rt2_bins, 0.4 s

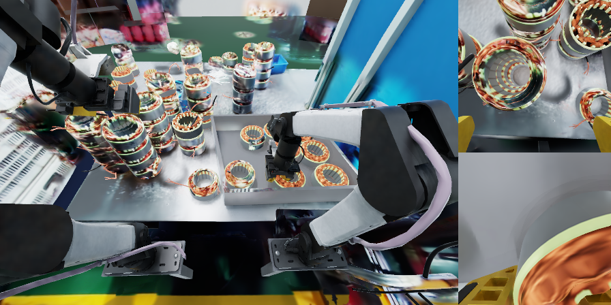R 224 -179 54, -10 1 -99, -6 -100 -1, 27. L 268 276 319, 47 0 -89, 2 -100 1, 94. Camera -75 1 567, 64 -2 -77, -2 -100 1

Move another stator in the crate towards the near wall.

0 127 128 127 128 129 128 255 128 128 128 128 128 128 0
